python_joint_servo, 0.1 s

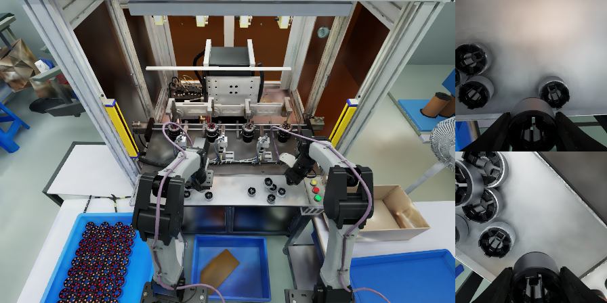R joints 3 123 97 -59 -7 -42, 428 -187 74, 7 12 -99, 71 -70 -4, 34. L joints -7 107 76 -50 -1 -7, 371 185 85, 15 -1 -99, 0 -100 1, 34. Camera -103 60 876, 64 3 -77, 5 -100 0
right.servo_j([0.058, 2.153, 1.696, -1.038, -0.120, -0.736])
right.gripper.move(0.034)
left.servo_j([-0.123, 1.869, 1.319, -0.871, -0.012, -0.131])
left.gripper.move(0.034)

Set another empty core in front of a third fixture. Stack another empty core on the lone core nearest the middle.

right.servo_j([0.022, 2.138, 1.650, -0.958, -0.097, -0.616])
right.gripper.move(0.024)
left.servo_j([-0.198, 1.880, 1.280, -0.813, -0.041, -0.248])
left.gripper.move(0.027)
